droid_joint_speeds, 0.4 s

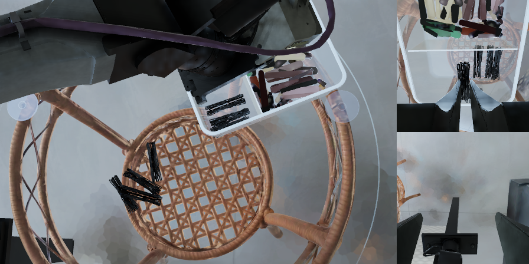R joints -10 85 111 -86 -5 -10, 275 -439 323, 50 0 -87, 2 -100 1, 87. L joints -61 117 94 -43 1 8, 221 3 84, 18 -36 -92, -93 -37 -4, 10. Camera 13 -29 700, 21 9 -97, 2 -100 -9

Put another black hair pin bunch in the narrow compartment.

[0.00, 0.00, 0.00, 0.00, 0.00, 0.00, 0.00, 0.00, 0.27, 0.02, 0.07, 0.03, 0.01, 1.00]
